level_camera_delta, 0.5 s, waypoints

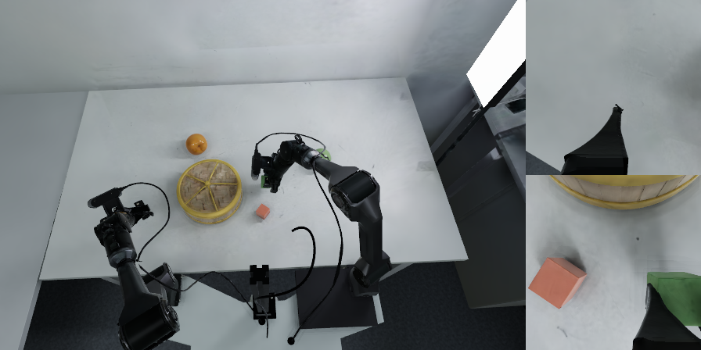R -1 1004 501, -34 94 0, 3 1 100, 28. L -419 902 338, -26 85 46, 87 0 49, 75. Camera 1053, -1 89 46, 100 1 0

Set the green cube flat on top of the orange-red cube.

R490459420500558500472 L500500500500500500501
